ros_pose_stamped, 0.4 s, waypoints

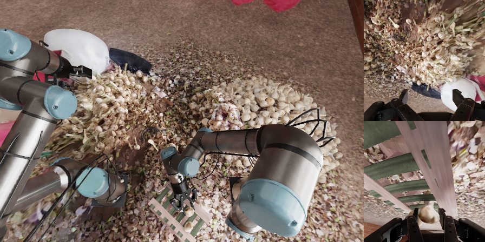R -86 -52 179, -70 -32 -64, 50 -86 -12, 43. L 377 412 579, 50 1 -87, -1 100 0, 87. Camera -142 -22 1130, 50 1 -87, 2 -100 0
right_pose: {position: {x: -0.0862, y: -0.0521, z: 0.1789}, orientation: {x: 0.868, y: 0.262, z: -0.419, w: 0.056}}
right_gripper: {position: 0.0435}
left_pose: {position: {x: 0.3772, y: 0.4119, z: 0.5790}, orientation: {x: -0.007, y: 0.966, z: 0.002, w: 0.258}}
left_gripper: {position: 0.0874}

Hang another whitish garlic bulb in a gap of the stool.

right_pose: {position: {x: -0.0862, y: -0.0521, z: 0.1759}, orientation: {x: 0.867, y: 0.262, z: -0.419, w: 0.057}}
right_gripper: {position: 0.0040}
